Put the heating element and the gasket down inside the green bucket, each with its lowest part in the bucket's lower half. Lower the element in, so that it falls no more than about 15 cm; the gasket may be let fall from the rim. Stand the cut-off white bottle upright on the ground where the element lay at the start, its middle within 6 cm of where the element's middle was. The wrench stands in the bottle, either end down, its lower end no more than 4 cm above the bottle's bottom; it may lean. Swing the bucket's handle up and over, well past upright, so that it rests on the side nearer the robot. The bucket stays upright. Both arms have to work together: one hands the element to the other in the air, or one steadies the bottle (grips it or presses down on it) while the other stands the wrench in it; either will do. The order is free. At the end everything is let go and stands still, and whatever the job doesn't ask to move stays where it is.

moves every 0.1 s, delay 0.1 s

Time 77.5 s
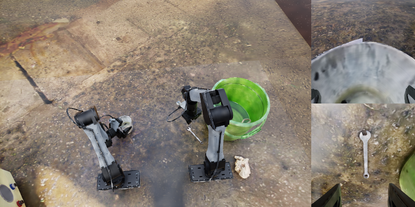C559 R548757372510599489581498558049 L445770380565531570574497433088

R507525493496497500500 L501502496
R508526489494498500500 L501502496
R508525487493499500500 L501503496
R508522487493499500500 L501503496
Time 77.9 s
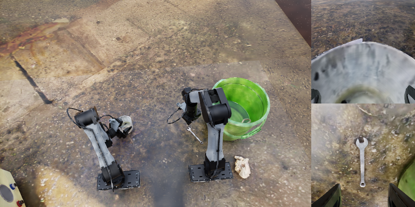C559 R549762374510599491580497560049 L445770380565530570574498433088

R506517487494499500500 L501502496
R506517486494499500500 L501502496
R507517485493499500500 L501502496
R507519485493499500500 L501502496
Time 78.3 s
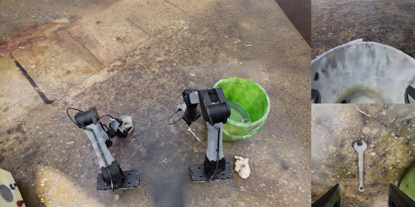C559 R550765374510599492580497560049 L445770380565530570574498433088

R508519484492499500500 L501503496
R507516484492499500500 L501502496
R506513485493499500500 L501502496
R505511485493500500500 L501502496
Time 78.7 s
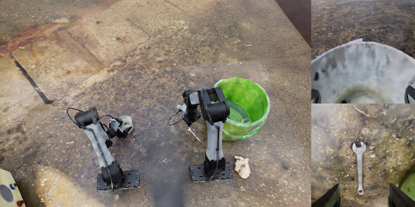C559 R550768374510599492580497560049 L445770380565530570574498433088

R505510484493500500500 L501502496
R505510484492500500500 L501502496
R505510484492500500500 L501502496
R505510484492500500500 L501502496
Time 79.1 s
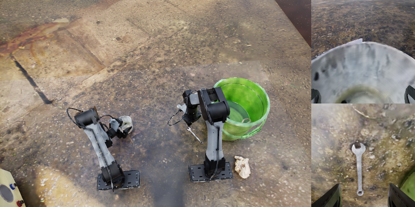C559 R550768374510599492580497560049 L445770380565530570574499432088

R505510484492500500500 L501502496
R505510484492500500500 L501502497
R505509484492500500500 L500502497
R504507485493499500500 L500502497
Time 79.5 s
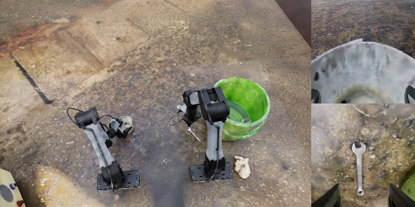C559 R551769373511599490580498560049 L445770380565530570573499432088

R502504488495499500500 L501502497
R501502490496499500500 L500502497
R501502491496499501500 L500502497
R501501492496499501500 L500502497
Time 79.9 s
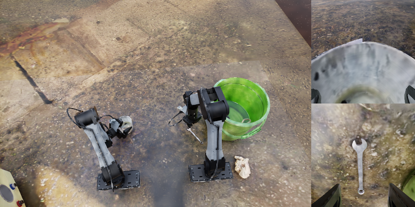C559 R552770372511599489580498560049 L445770380565530570573499432088

R501501492496499500500 L500502497
R501501492496500500500 L500502497
R501501492496500500500 L500502497
R501501492496500500500 L500502497
R500501492497500500500 L500502497
R500501492497500500500 L500502497
R500501492497500501500 L500502498
R500502492497500501500 L500502499
R500501493497500500500
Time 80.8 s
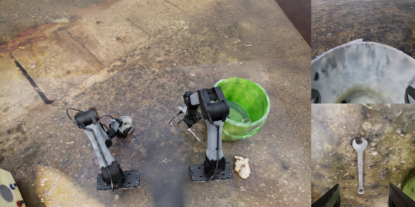C559 R552770372511599488580498560049 L445770379565530570573499432088

R500501494497500500500
R500501494497500500500
R500501494497500501500
R500501494497500501500
R500501494497500500500
R500501494497500500500
R500501494497500500500
R500501494497500500500
R500501494497500501500
R500501494
R500501495
R500501496
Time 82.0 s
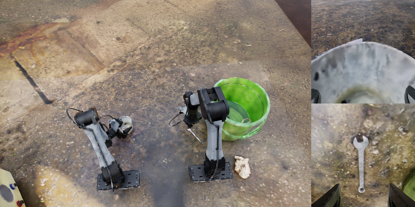C559 R552770371511599487580499560049 L445770379565530570573499432088

R500501496
R500501496
R500501496
R500501496
R500501496
R500501497
R499500498
hold
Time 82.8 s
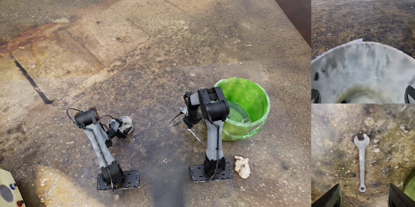C559 R552770370511598485580500560049 L445770379565530570573499432088

hold
R499509498
R500518498
R500529497
R500535499
R499535502
R499533506504501501500
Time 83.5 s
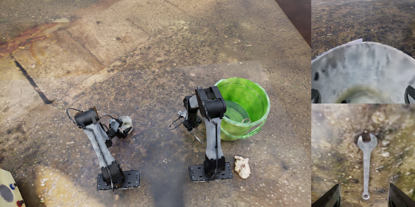C559 R553780367511598481580502560049 L445770379565530570573499432088

R499528508505501501500
R499524509505501501500
R499521509505501501500
R499519509505501500500
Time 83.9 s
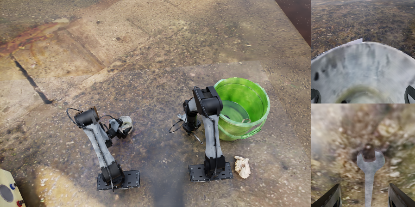C559 R553789366511598482580502560049 L445770380565530570573499432088

R499512509504501500500
R499511509504501501500
R499510508504501501492
R499509507504501500492
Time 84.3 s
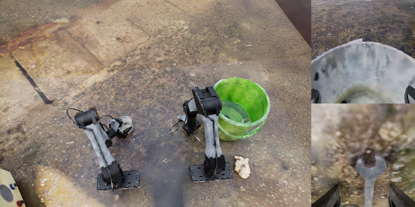C559 R553789366512598482580502560046 L445770380565530570573499432088

R498507507504501501484
R496505507504500502484
R495505506503500502484
R494505504503500503484
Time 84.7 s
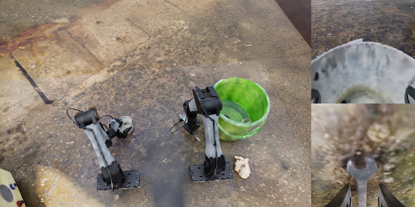C559 R554789367513598483580499560025 L445770380565530570573499432088

R494505504503500503484
R494505503502500503488
R494505502502500503491
R494505502502500503493
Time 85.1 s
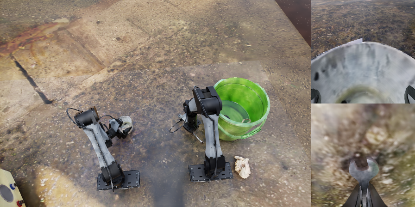C559 R554789368513598484580499560008 L445770380565530570573499432088

R494505502502500503495
R494505502502500503495
R494493500502500503493
R495482498502500503493
R495463494
R497444496
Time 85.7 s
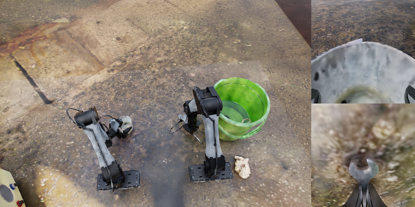C559 R554788364511598482580502560008 L445770380565530570573499432088

R497435502504500500493
R499437500503500500493
R500451493
R502461487497500499493
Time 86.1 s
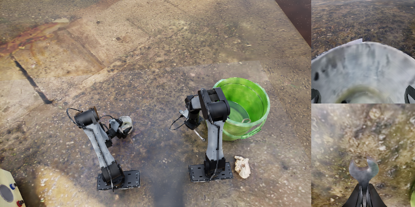C559 R553770366509599488580500560008 L445770380565530570573499432088

R501474489497500498493
R501482493
R500488497
R501489500
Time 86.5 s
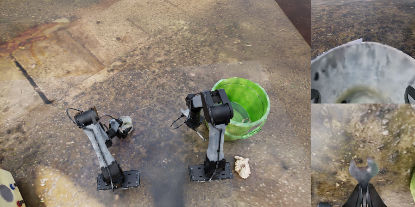C559 R553766364510598484580502560008 L445770380565530570573499432088

R500489501
R500489502
R500489502
R500489502
R500489503
R500489503
R500490503
R500490503
R500490503
R500489503
R500489503
R500490503
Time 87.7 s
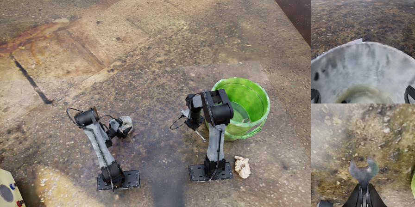C559 R554766363510598483580502560008 L445770380565530570573499432088

R500492502
R500493502
R500494502
R501495501
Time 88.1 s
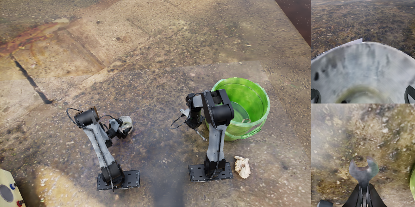C559 R553765363510598484580502560008 L445770380565530570573499432088

R501495501
R500495501
R500495501
R501495501
R500495502
R500495502
R500495502
R500495502
R500495502
R500496502
R500497501
hold
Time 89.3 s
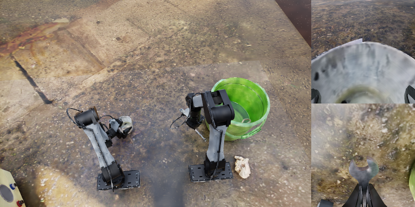C559 R553764364510598485580501559008 L445770380565530570573499432088

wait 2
R490496503502499503493
R478493506504498507493
R465488508506497511493
R457486510506496515493
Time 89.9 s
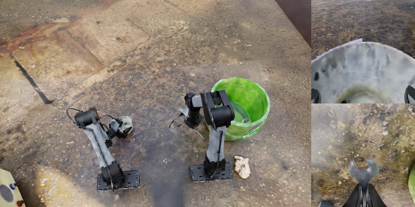C559 R549762365508599488579502561008 L445770380565530570573499432088

R453486512507497517493
R452486514507497518493
R450485517508497518493
R448484520509497519493
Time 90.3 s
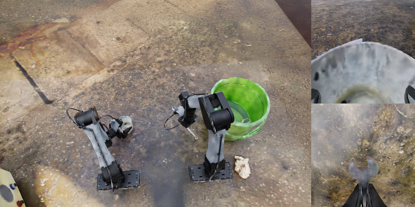C559 R538758365497600491576508565008 L445770380565530570573499432088

R458486520508498516493
R457484522509499517492
R455483523509498517492
R448480524511497519492
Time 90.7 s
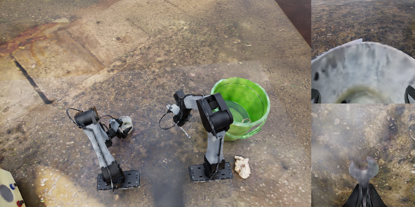C559 R527756367485599495572515568008 L445770380565530570573499432088

R455482523510498517492
R455481523510498517492
R453480524510498518492
R447477525511497520492
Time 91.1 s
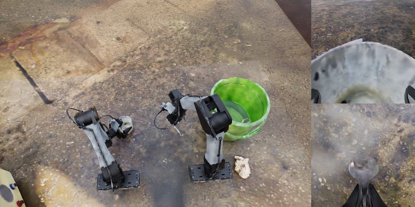C559 R516753369474597499568519570008 L445770380565530570573499432088

R454479523510497518492
R454478524510497518492
R452477524510497519492
R445475525511496521492
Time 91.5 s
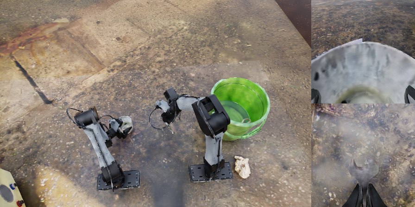C559 R504749372461592504563524574008 L445770380565530570573499432088

R453478523510496518492
R452479523509496518492
R451480523509496519492
R445480523510495520492
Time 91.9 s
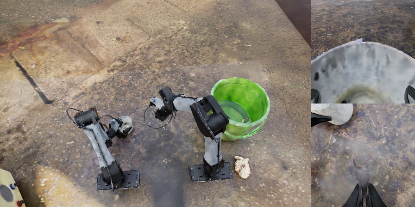C559 R492743375449586509558526577008 L445770380565530570573499432088

R454485519508496517492
R453485520508496518492
R451483521508496519492
R445480523510495521492
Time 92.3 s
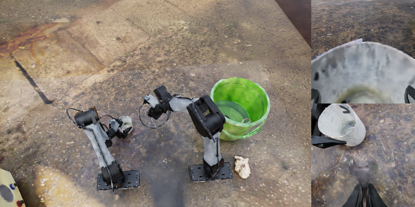C559 R481740377439579511552529580008 L445770380565530570573499432088

R453482520509495518492
R453480520509495518492
R451478521509495519492
R445477522510495521492
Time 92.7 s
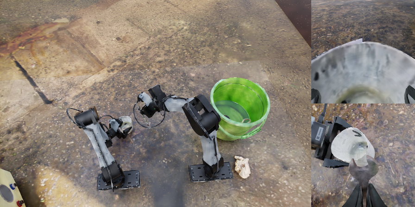C559 R470737381430570513546531583008 L445770380565530570573499432088

R453480518509495518492
R453480517510495519492
R452478519510495520492
R446475521511494521492
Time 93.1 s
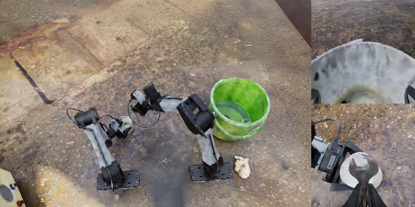C559 R459734383422561514540532586008 L445770380565530570573499432088

R457478517510495518492
R461491513509495517492
R463504511509495516492
R468520510508496514492
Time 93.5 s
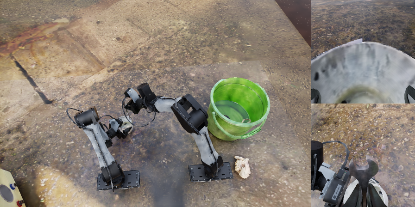C559 R448732386415551514534532589008 L445770380565530570573499432088

R475528506507496511492
R483527502506497510492
R486526501507498509492
R489526498507498509492
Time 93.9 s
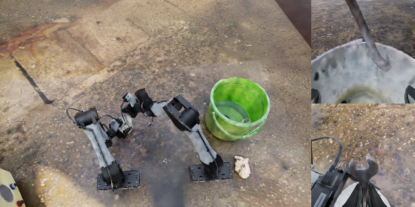C559 R444744385413548513531532589008 L445770380565530570573499432088

R492527495506498507492
R494525495505498506492
R494514499505499506492
R495510500506499507492
